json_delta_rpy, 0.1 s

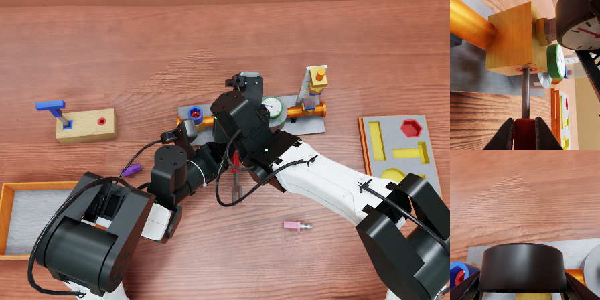R 415 31 115, 73 19 -65, 7 -98 -21, 53. L 352 39 69, 64 -68 -35, 1 -45 89, 15. Camera 37 41 896, 35 1 -94, -3 -100 -2

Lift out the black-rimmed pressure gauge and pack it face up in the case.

{"right": {"position": {"x": -0.2, "y": -0.5, "z": 2.9}, "grip": 0.12}, "left": {"grip": 0.00}}
